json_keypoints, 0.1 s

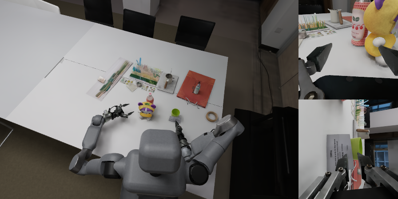R 427 -168 90, 93 19 -31, 30 5 95, 21. L 534 224 87, 57 -81 -14, -82 -57 0, 87. Camera -130 38 1289, 54 2 -84, 8 -100 2
{"right": {"points": [315.0, -190.9, 126.6, 420.7, -169.5, 70.1, 433.2, -167.4, 109.3]}, "left": {"points": [466.4, 321.1, 103.7, 490.4, 192.9, 86.9, 578.5, 254.3, 87.3]}}

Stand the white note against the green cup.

{"right": {"points": [306.4, -192.4, 130.1, 411.8, -171.2, 72.8, 424.7, -169.0, 112.9]}, "left": {"points": [466.1, 320.8, 103.5, 490.2, 192.6, 86.5, 578.4, 254.2, 87.0]}}
